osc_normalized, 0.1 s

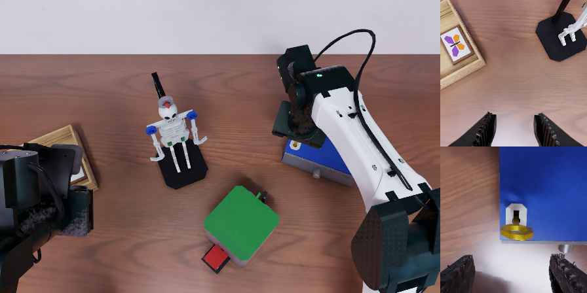R 435 -166 130, 20 -9 -98, -36 -93 1, 56. L 258 236 253, 57 -4 -82, -6 -100 0, 23. Camera 74 -4 803, 44 1 -90, 0 -100 -1

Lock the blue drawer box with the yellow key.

[0.010, -0.009, -0.006, 0.000, 0.005, -0.010, -0.19, 0.000, 0.000, 0.000, 0.000, 0.000, 0.000, 0.53]
